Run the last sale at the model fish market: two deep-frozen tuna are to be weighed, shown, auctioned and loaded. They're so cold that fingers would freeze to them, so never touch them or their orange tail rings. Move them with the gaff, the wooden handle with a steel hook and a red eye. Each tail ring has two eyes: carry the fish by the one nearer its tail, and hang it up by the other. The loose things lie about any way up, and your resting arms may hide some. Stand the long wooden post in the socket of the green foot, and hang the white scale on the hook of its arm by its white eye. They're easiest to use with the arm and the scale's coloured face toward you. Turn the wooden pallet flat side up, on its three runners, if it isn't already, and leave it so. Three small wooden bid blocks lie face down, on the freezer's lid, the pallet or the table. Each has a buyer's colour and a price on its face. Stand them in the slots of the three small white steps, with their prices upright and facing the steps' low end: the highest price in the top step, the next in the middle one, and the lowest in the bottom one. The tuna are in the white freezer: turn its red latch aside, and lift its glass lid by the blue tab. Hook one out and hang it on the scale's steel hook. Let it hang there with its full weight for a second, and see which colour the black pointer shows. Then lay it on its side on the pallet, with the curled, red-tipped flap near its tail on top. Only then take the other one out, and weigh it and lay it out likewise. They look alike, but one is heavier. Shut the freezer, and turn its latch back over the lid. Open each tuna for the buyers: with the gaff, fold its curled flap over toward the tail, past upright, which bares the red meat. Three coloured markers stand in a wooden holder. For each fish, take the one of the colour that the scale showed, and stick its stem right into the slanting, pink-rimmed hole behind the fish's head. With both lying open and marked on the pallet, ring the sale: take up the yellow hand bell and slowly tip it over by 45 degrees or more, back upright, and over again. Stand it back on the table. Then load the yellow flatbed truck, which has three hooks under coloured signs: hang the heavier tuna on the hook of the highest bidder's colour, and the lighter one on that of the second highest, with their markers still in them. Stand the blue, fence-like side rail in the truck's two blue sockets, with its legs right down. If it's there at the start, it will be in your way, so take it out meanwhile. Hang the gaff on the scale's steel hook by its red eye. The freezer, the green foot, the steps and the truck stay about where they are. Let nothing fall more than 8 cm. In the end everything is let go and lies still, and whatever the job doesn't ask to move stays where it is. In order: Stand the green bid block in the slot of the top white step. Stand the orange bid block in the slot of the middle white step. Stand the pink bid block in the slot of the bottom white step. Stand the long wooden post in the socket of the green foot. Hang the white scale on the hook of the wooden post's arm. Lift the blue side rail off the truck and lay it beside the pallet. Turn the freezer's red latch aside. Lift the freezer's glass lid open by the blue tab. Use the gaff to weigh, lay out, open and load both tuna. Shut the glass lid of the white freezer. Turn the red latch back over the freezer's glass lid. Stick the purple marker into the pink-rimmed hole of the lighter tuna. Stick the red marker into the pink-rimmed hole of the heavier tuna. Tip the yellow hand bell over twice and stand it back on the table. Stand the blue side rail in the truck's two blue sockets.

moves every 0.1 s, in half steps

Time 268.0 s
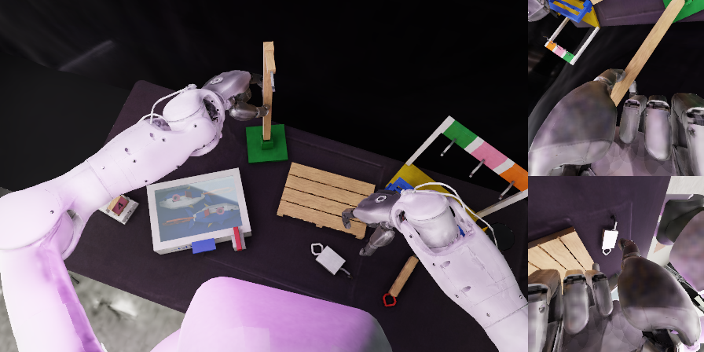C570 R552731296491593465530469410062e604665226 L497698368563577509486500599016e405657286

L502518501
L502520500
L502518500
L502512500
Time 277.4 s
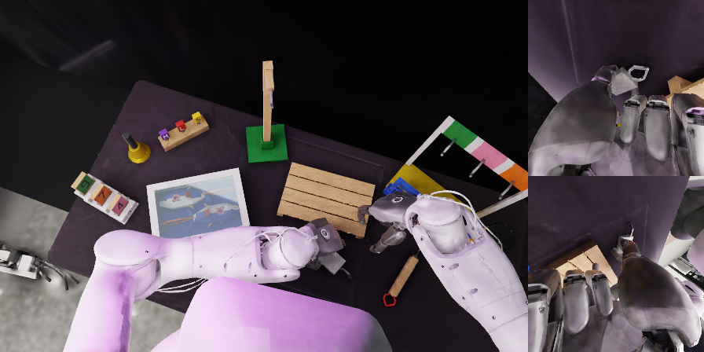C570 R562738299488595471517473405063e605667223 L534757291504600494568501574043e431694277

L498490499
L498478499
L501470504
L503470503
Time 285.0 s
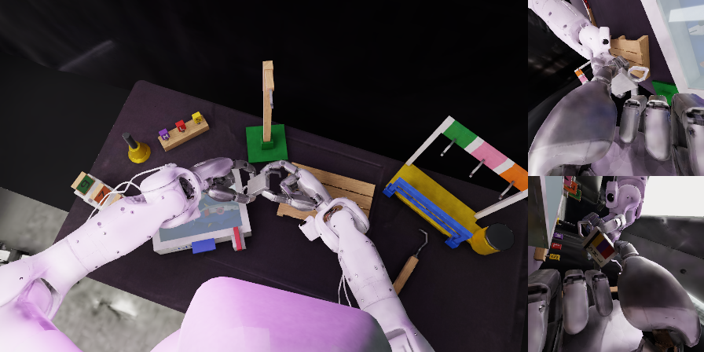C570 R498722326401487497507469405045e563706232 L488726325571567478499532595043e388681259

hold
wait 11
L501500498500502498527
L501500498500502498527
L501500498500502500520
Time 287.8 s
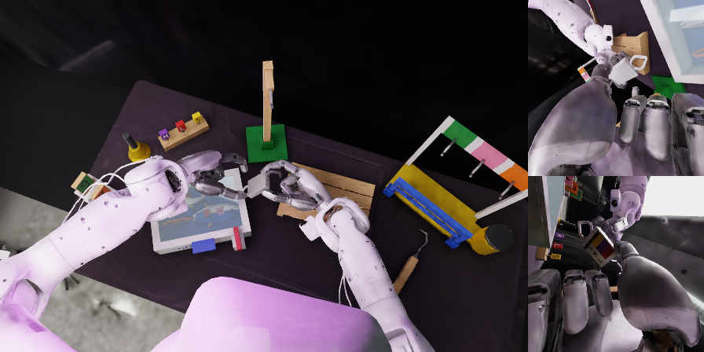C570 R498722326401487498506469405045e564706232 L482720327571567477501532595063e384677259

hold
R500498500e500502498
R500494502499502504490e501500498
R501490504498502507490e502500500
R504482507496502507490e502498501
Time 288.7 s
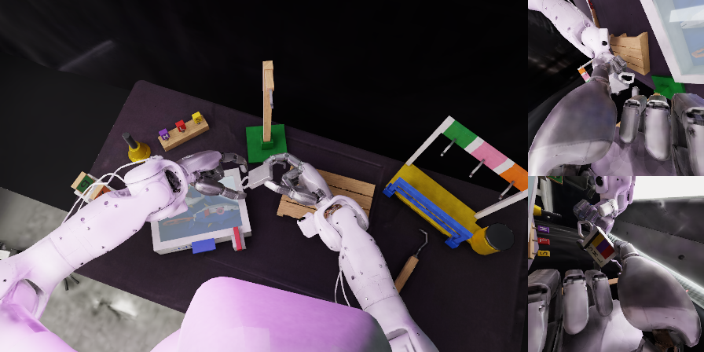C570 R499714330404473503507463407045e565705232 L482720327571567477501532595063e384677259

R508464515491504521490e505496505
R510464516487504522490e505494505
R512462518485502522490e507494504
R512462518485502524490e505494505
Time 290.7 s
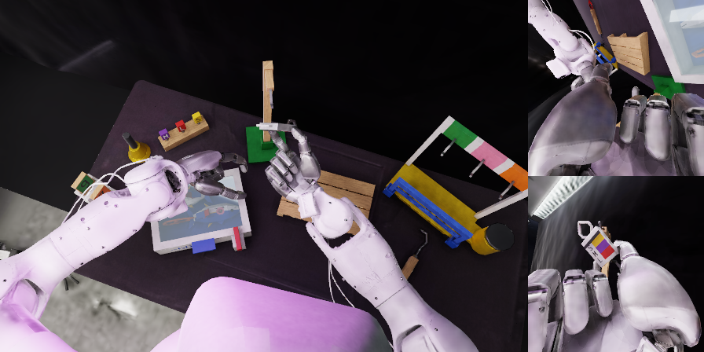C570 R507685343468419549579449467045e574696237 L482720327571567477501532595063e384677259

R493488498476484530490e509492502
R493488496478484530490e509492502
R492490494478484530490e509492502
R492490494480484529490e509492502
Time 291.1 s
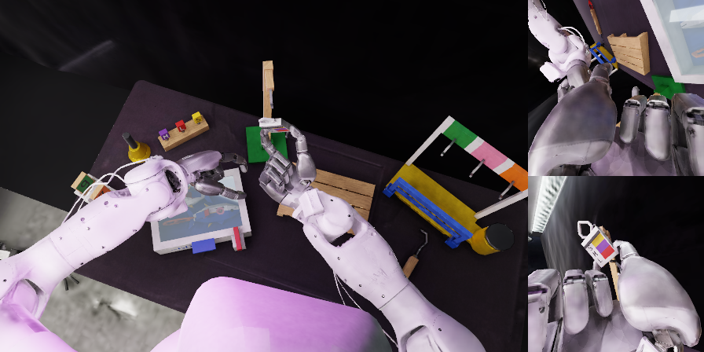C570 R505683342481423561594467488045e576694238 L482720327571567477501532595063e384677259

R492490494482486527490e507492502
R494490493481486525490e507494502
R495492495483488523490e506494501
R495492495485490522490e505494503
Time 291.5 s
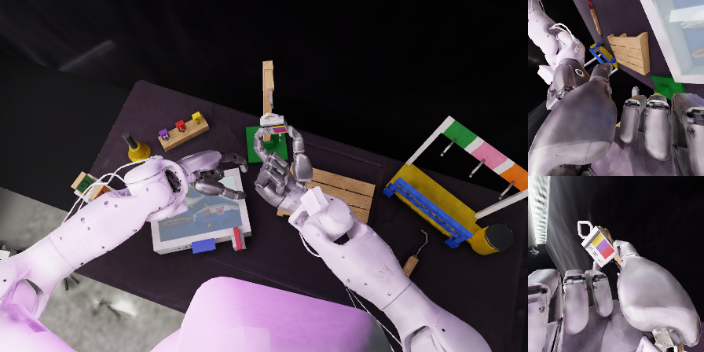C570 R504682341489430571599485500045e578693238 L482720327571567477501532595063e384677259

R494492493487488522490e504494501
R497492495488490517490e504494501
R497494497489492515490e504496501
R497494497493494514490e502496501
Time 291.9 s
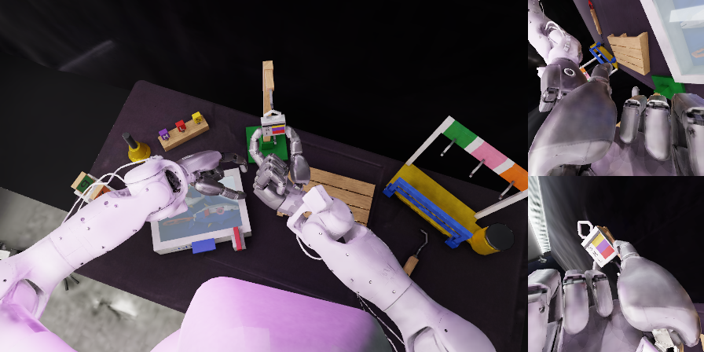C570 R503681341493436576600499508045e579692239 L482720327571567477501532595063e384677259

R497496497494496510490e502498501
R499496496496496507490e502498500
R500496498e502500500
Re500500500
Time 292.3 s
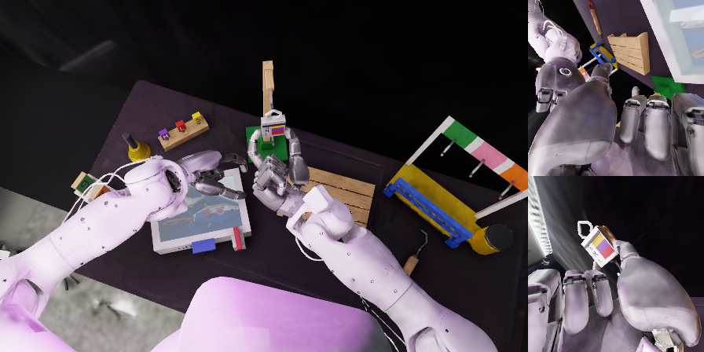C570 R503681340494438578599503510045e579691239 L482720327571567477501532595063e384677259

hold
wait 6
R499502506502502500490
R501504512506504501490
R500502508
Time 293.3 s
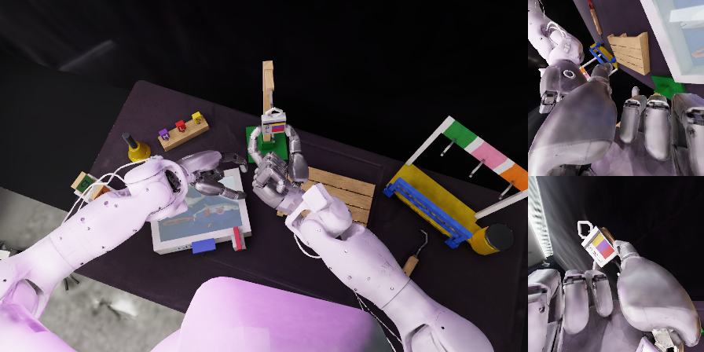C570 R503681342495436576600503509045e577692240 L482720327571567477501532595063e384677259

R498502509
R499502513
R499500513
R498500511
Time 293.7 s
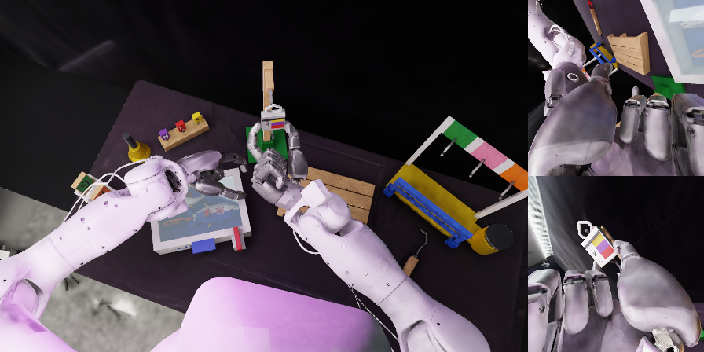C570 R503682344495435576600503509045e576692241 L482720327571567477501532595063e384677259

R498502509
R500502508
R500502508
R499504506
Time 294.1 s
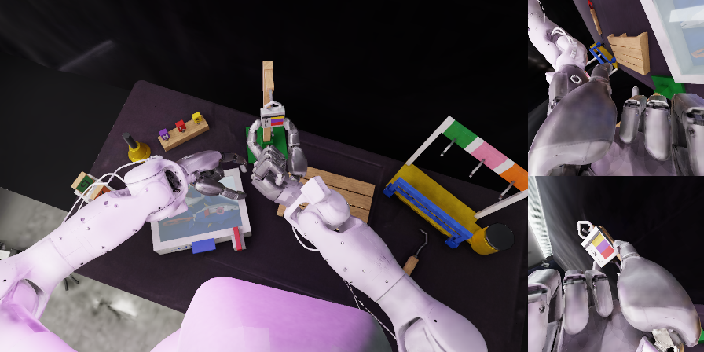C570 R503682346495435576600503509045e574692242 L482720327571567477501532595063e384677259

R499504506
R499502506
R499502504
R499504504
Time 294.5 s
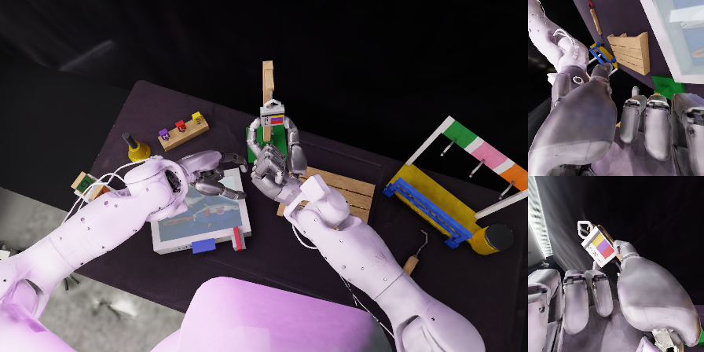C570 R502683347495435576600503509045e574692243 L482720327571567477501532595063e384677259

R499504504
R499506502
R499506502
R500504502
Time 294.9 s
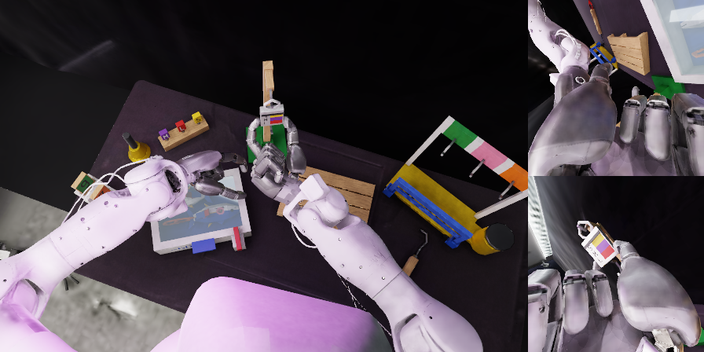C570 R502684347495436576600503509045e573692243 L482720327571567477501532595064e384677259

R500504502
R500506500
R500508500
R500506500
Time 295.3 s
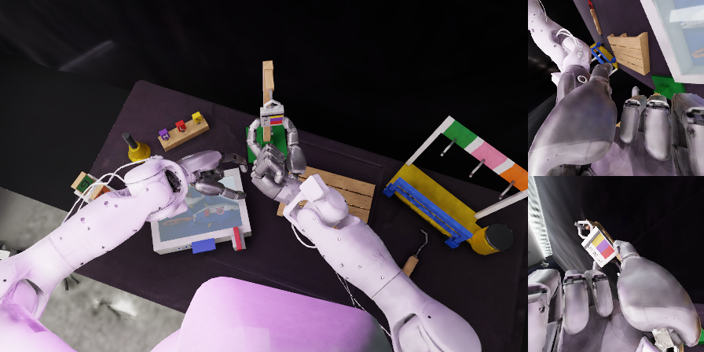C570 R502685348495436576600503509045e572692243 L482720327571567477501532595064e384677259

hold
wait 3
R500500500500500498525
R500500500500500498525
R502500501500500500519
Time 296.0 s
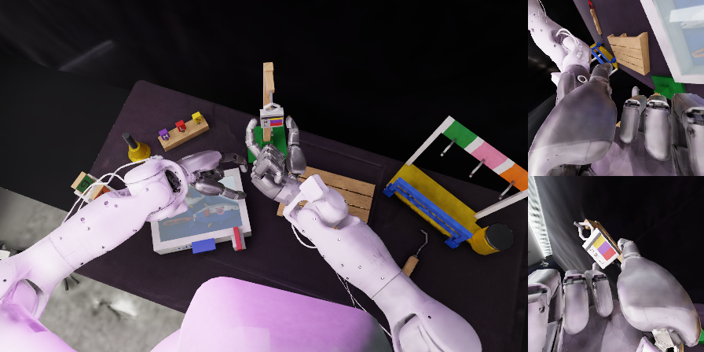C570 R502685348495436576600503509062e572692243 L482720327571567477501532595064e384677259

hold
hold
hold
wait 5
R501512485e504506493
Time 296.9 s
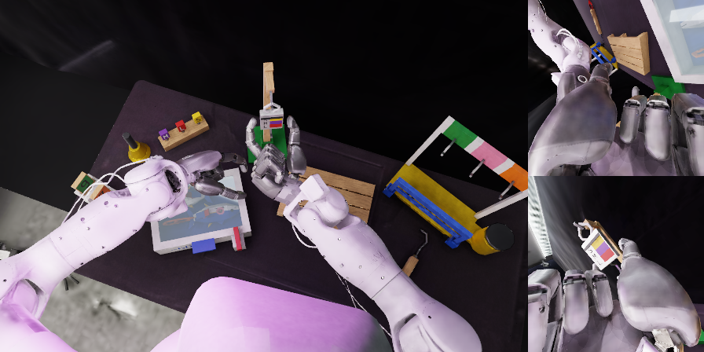C570 R502685348495436576600503509064e572692243 L482720327571567477501532595064e384677259

R501534461e515516476
R502538458e514518474
R504520481e507508486
R501504496
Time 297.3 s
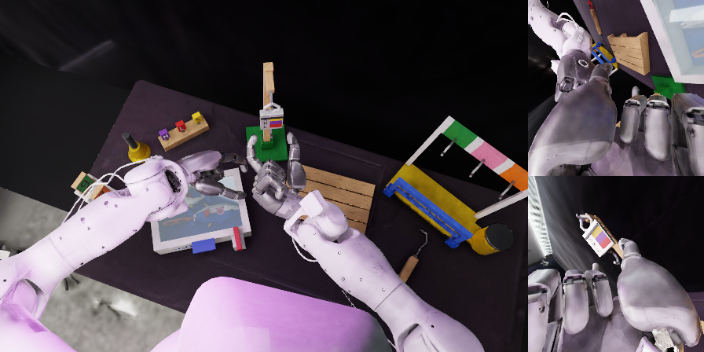C570 R503691341495436577600503509064e575695238 L482720327571567477501532595064e384677259

hold
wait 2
R508508498497500497500e506502492
R527532493490504484500e522508472
R554562483484510467500e541514447
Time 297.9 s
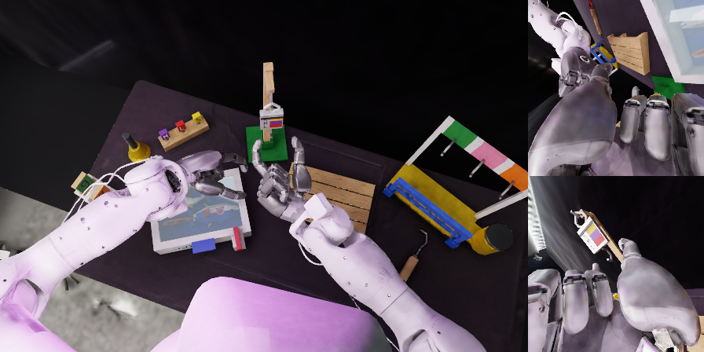C570 R507696340491440580600494507064e579696234 L482720327571567477501532595064e384677259

R580584473478516450500e554514425
R607592464477522438500e561508411
R627586455479526429500e561498405
R634572449482526424500e556490406
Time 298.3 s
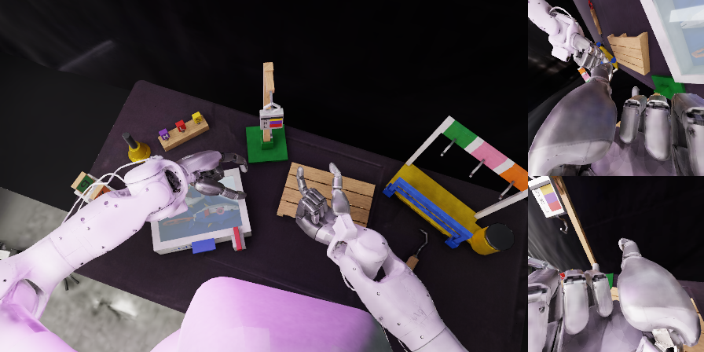C570 R531713331481462590584447495064e591697216 L482720327571567477501532595064e384677259

R628552451487524429500e546482419
R605530458492520442500e534480438
R566512474495512464500e520486462
R524504490499504488500e507494486
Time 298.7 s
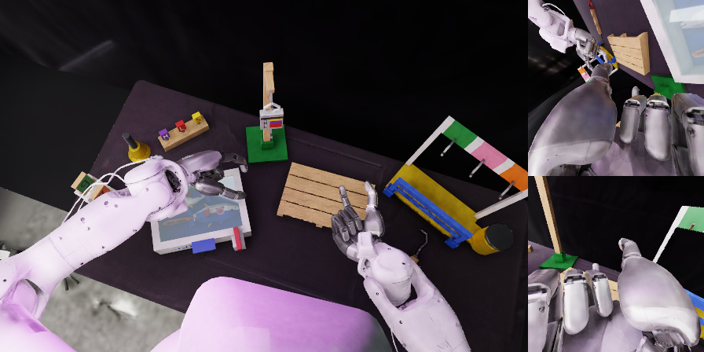C570 R549718323481474595560420490064e597694204 L482720327571567477501532595064e384677259

hold
hold
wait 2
R552532494493514479500e503500485
R675590466476540436500e507498451
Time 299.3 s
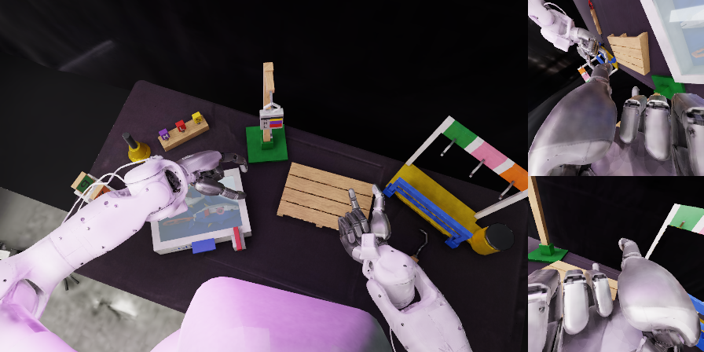C570 R554721323484477596553416489064e598694202 L482720327571567477501532595064e384677259

R761610431465556406500e511492427
R711570429471544423500e509488444
R584522465489516470500e505494476
R513504493
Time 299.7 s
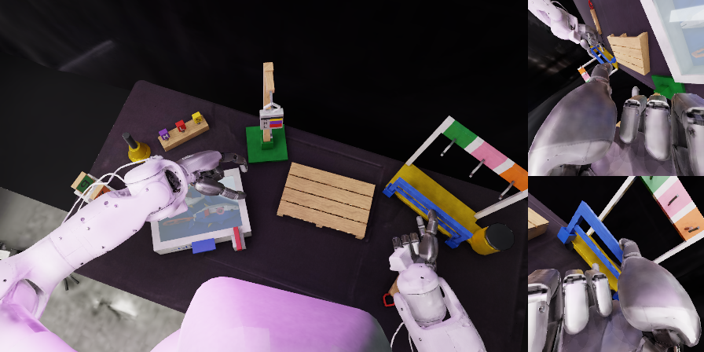C570 R593736311506498600503400498064e599692192 L482720327571567477501532595064e384677259

hold
hold
hold
R498498511500500500509
R498498519500500500509
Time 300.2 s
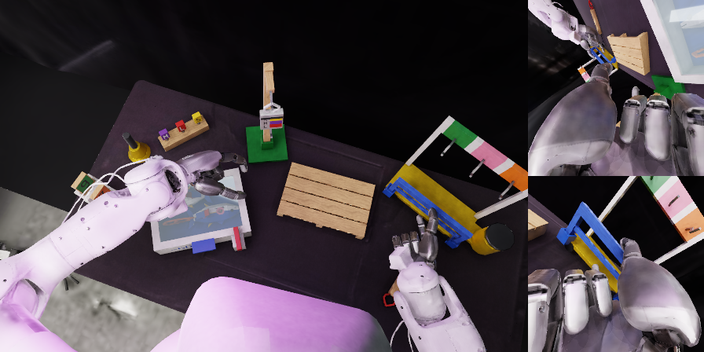C570 R593735312506498600503400497070e599693193 L482720327571567477501532595064e384677259

R497500523
R498500525
R498500519
R499500515
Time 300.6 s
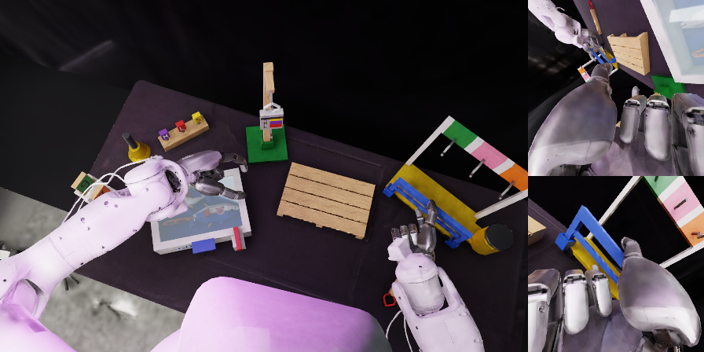C570 R592735317506498600503400497072e598694196 L482720327571567477501532595064e384677259

R501500514
R500500508500500500460
R498500500500500500460
R500500500500500500460
